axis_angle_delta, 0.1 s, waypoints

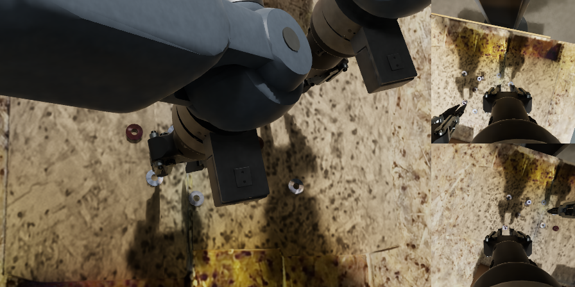R 442 -92 27, -1 0 -100, -23 97 0, 25. L 339 63 27, 2 -1 -100, -13 99 -1, 32. Camera 148 199 700, 31 -26 -91, -9 -97 25

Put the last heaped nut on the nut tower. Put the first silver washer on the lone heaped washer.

right position: -0.1 -0.1 0.0; rotation: -0.48 -0.56 -0.68 0.1; gripper: 2.6
left position: -3.1 -3.1 -0.3; rotation: 0.34 0.81 -0.48 1.3; gripper: 3.3
